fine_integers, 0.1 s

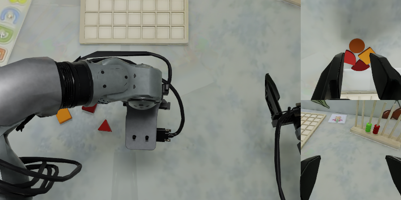R 275 -232 110, 93 19 -32, 20 -98 -1, 82. L 233 23 39, 0 1 -100, 3 100 1, 32. Camera 151 5 686, 13 1 -99, 3 -100 0
27455,-23224,10992,-24419,-2334,-17599,8180,23321,2252,3945,-396,-31385,-195,3181

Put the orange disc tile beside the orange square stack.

27452,-23238,10982,-24429,-2312,-17602,8180,23471,2247,3078,61,-31506,-53,3026
